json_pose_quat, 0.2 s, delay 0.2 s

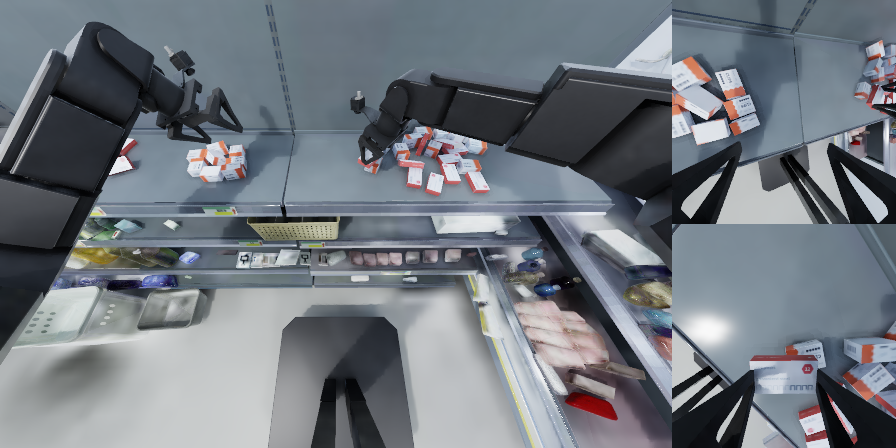R 637 -76 67, 16 21 -96, 77 -64 -1, 63. L 605 279 151, 32 -38 -87, -13 -92 36, 99. Base. Camera 216 24 409, 51 0 -86, 0 -100 0
{"right": {"position": [0.637, -0.076, 0.067], "rotation": [0.063, -0.898, -0.419, -0.118], "gripper": 0.063}, "left": {"position": [0.605, 0.279, 0.151], "rotation": [0.193, 0.966, -0.033, 0.170], "gripper": 0.099}, "base": [0.000, 0.000, 0.000]}

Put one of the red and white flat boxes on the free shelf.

{"right": {"position": [0.647, -0.013, 0.059], "rotation": [0.087, -0.795, -0.591, -0.106], "gripper": 0.059}}
